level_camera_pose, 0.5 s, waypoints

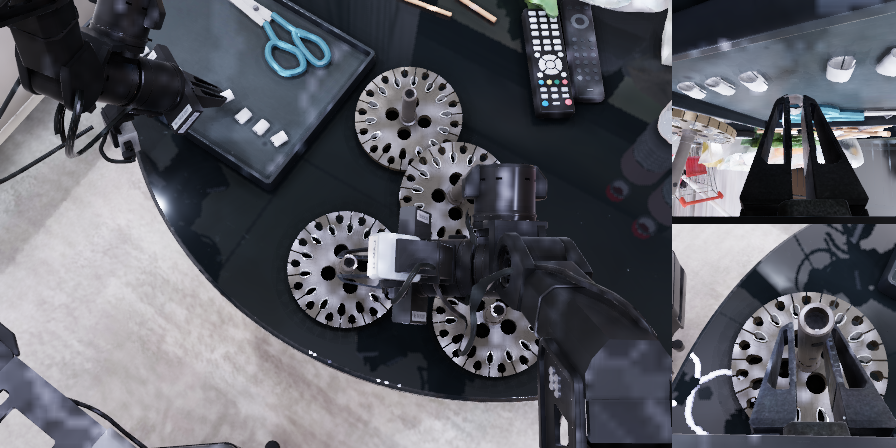R 15 689 215, -86 47 17, 7 -22 97, 17. L -152 740 453, 55 77 32, -50 0 86, 8. Camera 777, 0 93 35, 100 0 0
R504672304414547517507478597017 L462685363555577532450500586008

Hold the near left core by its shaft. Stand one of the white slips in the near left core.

R504672304414547517507478597008 L462681363555577532450500586002
